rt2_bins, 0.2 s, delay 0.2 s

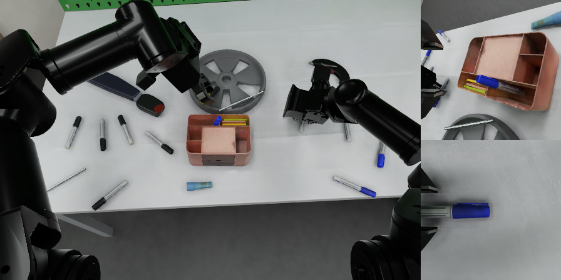R 499 -300 19, 24 -8 -97, -34 -94 -1, 40. L 461 16 230, -20 -53 -82, 97 4 -25, 46. Camera -1 -1 857, 46 2 -89, -3 -100 -4

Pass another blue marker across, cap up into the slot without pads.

0 128 128 128 128 128 128 255 128 128 128 128 128 128 146
